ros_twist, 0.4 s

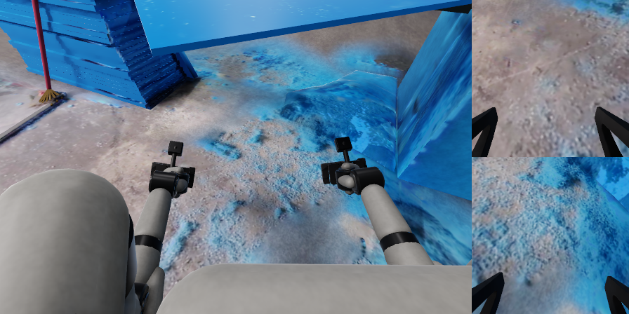R 589 -286 -477, 73 -13 -68, 2 -98 21, 89. L 579 281 -490, 71 14 -69, 0 -98 -20, 89. Base. Camera 64 63 141, 68 1 -73, 1 -100 0

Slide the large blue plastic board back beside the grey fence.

right_twist: {linear: {x: 0.000, y: 0.000, z: 0.000}, angular: {x: 0.00, y: 0.00, z: 0.00}}
right_gripper: {position: 0.089}
left_twist: {linear: {x: 0.000, y: 0.000, z: 0.000}, angular: {x: 0.00, y: 0.00, z: 0.00}}
left_gripper: {position: 0.089}
cmd_vel: {linear: {x: -0.005, y: -0.028}, angular: {z: 0.102}}
